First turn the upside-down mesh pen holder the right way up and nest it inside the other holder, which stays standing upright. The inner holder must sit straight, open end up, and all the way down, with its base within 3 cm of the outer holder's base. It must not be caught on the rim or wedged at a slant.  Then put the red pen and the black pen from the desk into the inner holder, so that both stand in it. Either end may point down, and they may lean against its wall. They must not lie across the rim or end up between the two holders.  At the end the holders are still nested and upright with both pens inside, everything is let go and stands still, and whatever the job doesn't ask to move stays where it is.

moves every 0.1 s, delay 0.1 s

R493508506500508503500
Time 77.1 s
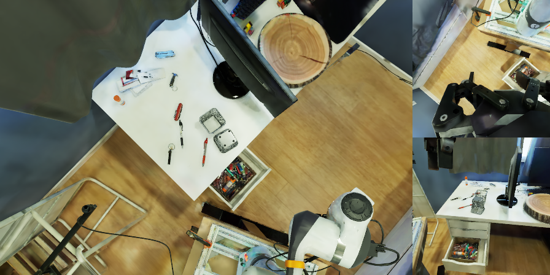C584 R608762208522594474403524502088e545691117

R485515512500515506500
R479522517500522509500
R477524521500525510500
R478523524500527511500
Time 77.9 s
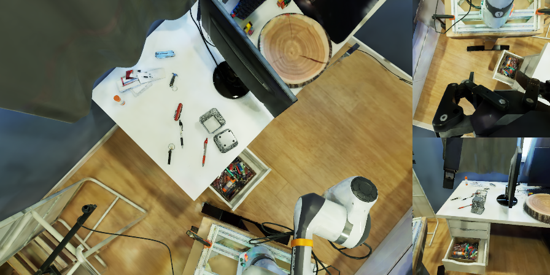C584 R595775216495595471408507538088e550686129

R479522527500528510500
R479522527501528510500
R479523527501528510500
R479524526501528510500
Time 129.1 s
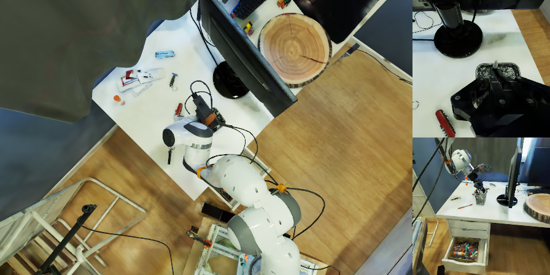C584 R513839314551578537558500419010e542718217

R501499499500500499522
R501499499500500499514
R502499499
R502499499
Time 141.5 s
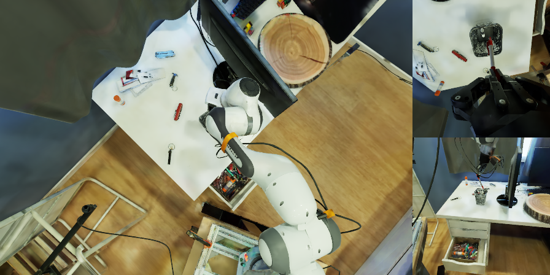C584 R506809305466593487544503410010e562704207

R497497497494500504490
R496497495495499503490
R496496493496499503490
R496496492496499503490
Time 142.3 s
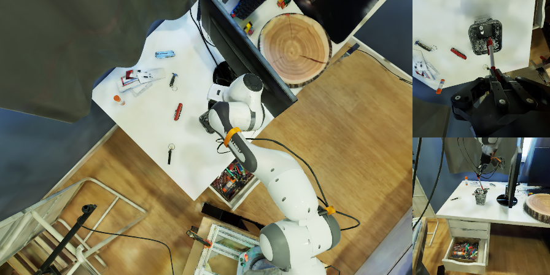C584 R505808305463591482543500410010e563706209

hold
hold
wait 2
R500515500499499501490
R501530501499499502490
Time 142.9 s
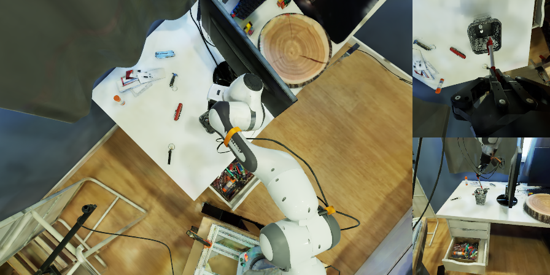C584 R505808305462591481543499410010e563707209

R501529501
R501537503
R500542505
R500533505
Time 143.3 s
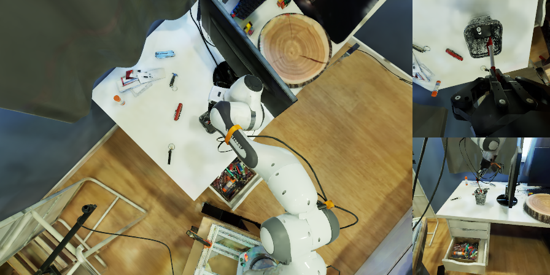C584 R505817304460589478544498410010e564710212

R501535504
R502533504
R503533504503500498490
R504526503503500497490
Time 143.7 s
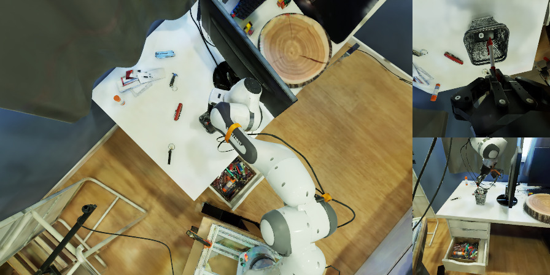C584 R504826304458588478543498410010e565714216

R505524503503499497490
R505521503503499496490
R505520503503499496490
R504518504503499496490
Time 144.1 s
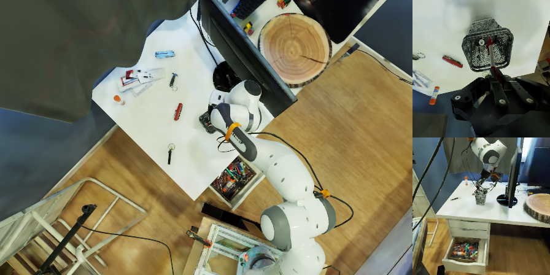C584 R504832304457588478543498410010e566717218

R504517504504499496490
R504516504504499496490
R504516504504499496490
R504516504503499495490
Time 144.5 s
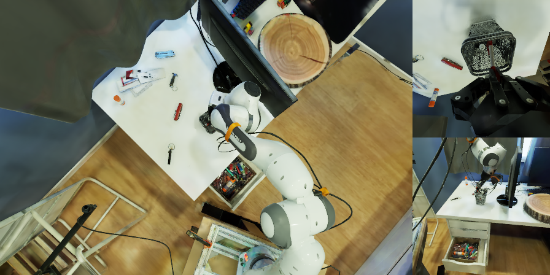C584 R504835304457587478543498410010e566719219

R505515504503499495490
R504512504503499495490
R504509505504499496490
R504506505504499496490
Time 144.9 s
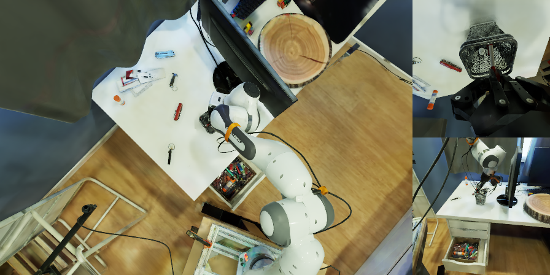C584 R504838303457588477543498410010e566720220

R504506505504499496490
R504506504503499496490
R504506504503499496490
R503505503503499496490
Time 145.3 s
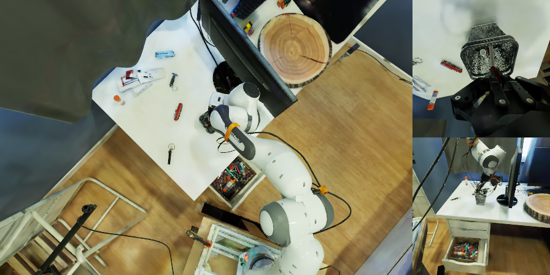C584 R505838304458588478543499410010e566720220

R502503502502500497490
hold
R502500499
R502499499
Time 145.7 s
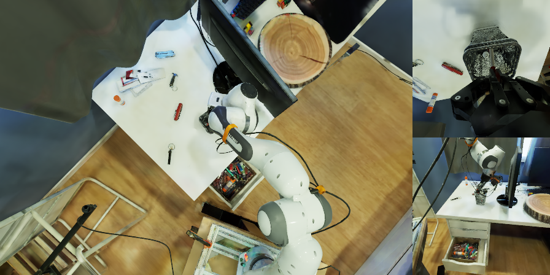C584 R505840305461590480545500410010e564720220

R502499498
R501498498
R501498498
R500498498
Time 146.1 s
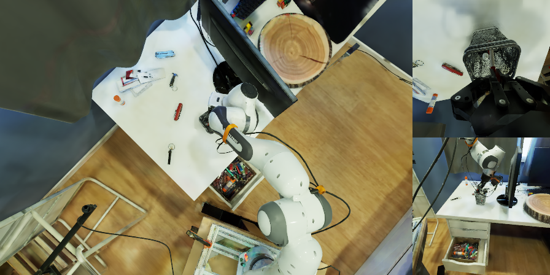C584 R505840305461590480544499410010e564720220

R500498498
R500498498
R500498498
R500499498
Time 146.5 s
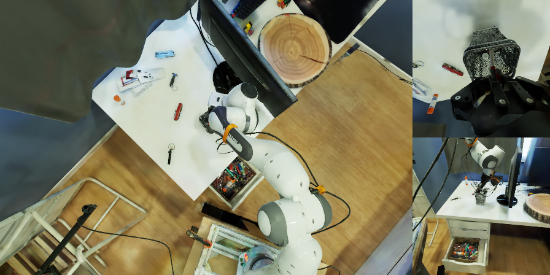C584 R505839305461590480544499410010e564720220

R500499498
hold
hold
hold
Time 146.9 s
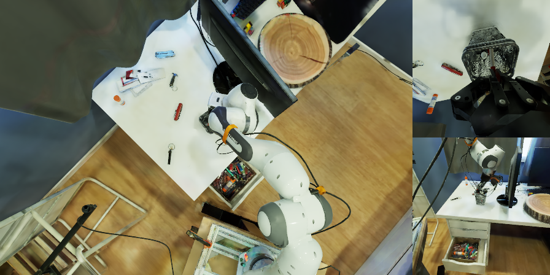C584 R505839305461590480544499410010e564720220

hold
hold
R500500500500500501523
R500500500500500501523
R500500500500500501522
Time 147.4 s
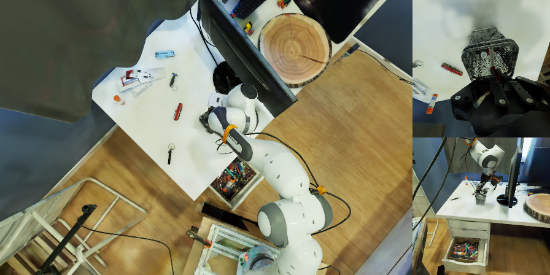C584 R505839305461590480544499410015e564720220

R500500500500500501514
hold
hold
hold
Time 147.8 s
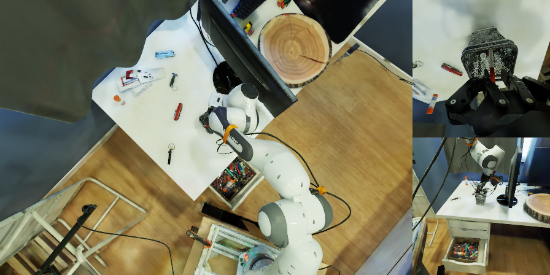C584 R506839305461590480543499410033e565719220

hold
hold
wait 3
R500479501
R500458501
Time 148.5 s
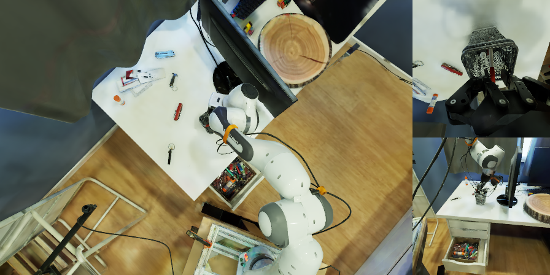C584 R505839305461590480543499410033e565719219

R497437498
R494423493
R495439492
R497462491
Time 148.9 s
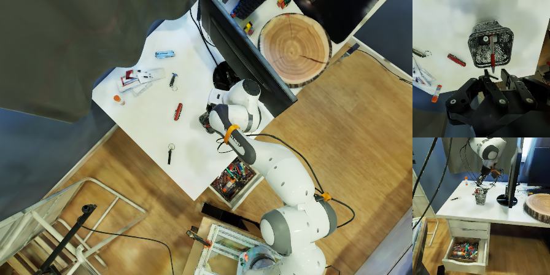C584 R504821306460590482545502411033e565713215

R499485492497501499500
R500499492496501500500
R500502493496502500500
R500501495496502500500
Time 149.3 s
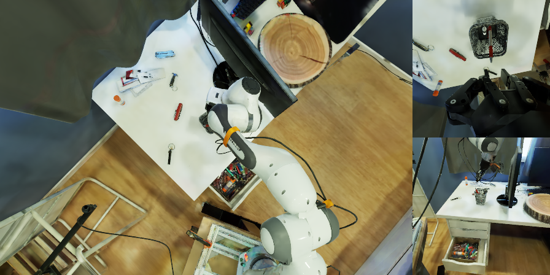C584 R504817305461590482545502411033e564709212

R500499498497501500500
hold
R500498502
R500498503
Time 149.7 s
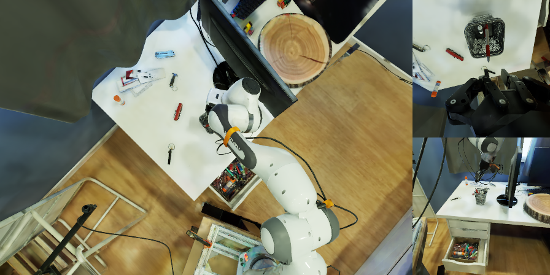C584 R504818303461590480544499410033e564709212

R500498504
R499499503
R499500502
R498501502
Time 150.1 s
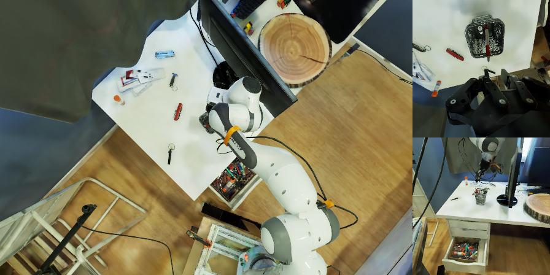C584 R504817304461590480544499410033e564710212

R498502501
R498502501
R499502501
hold
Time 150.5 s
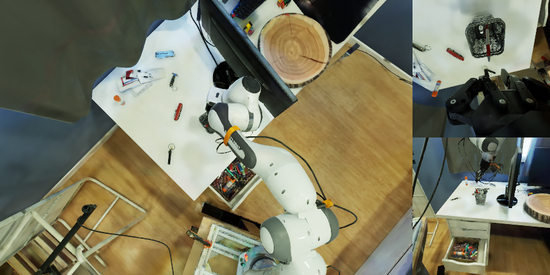C584 R504817304461590480544499410033e564710212

hold
hold
hold
hold
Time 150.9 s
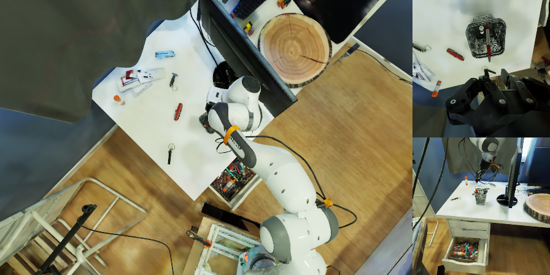C584 R504817304461590480544499410033e564710213

hold
hold
hold
hold
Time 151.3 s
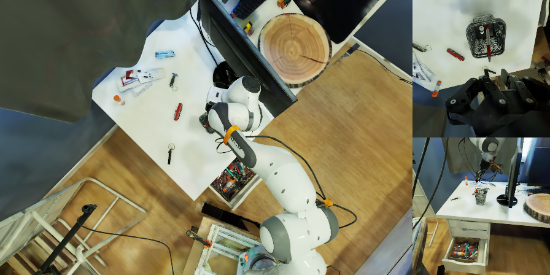C584 R504817304461590480544499410033e564710213

hold
hold
hold
hold
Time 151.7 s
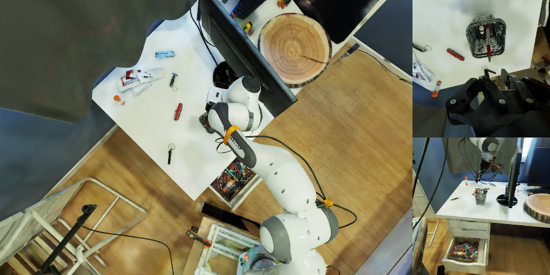C584 R504817304461590480544499410033e564710213

hold
hold
hold
hold
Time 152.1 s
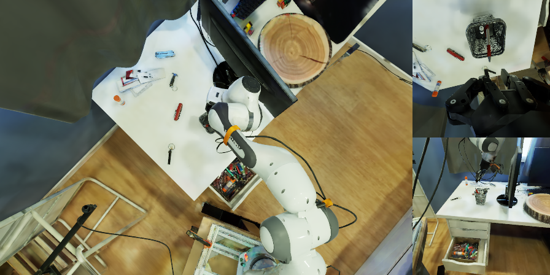C584 R504817304461590480544499410033e564710213

done
